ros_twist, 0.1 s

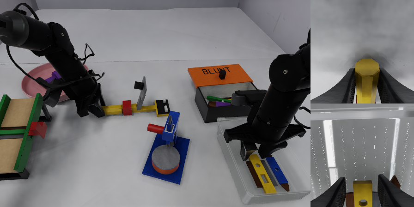R 269 -255 18, 0 1 -100, 4 -100 -1, 37. L 428 117 19, 3 -31 -95, 100 6 1, 25. Camera -2 -16 427, 74 -4 -67, -5 -100 0

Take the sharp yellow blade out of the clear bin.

right_twist: {linear: {x: -0.003, y: -0.006, z: 0.005}, angular: {x: 0.00, y: 0.00, z: 0.00}}
right_gripper: {position: 0.038}
left_twist: {linear: {x: 0.000, y: 0.000, z: 0.000}, angular: {x: 0.00, y: 0.00, z: 0.00}}
left_gripper: {position: 0.000}
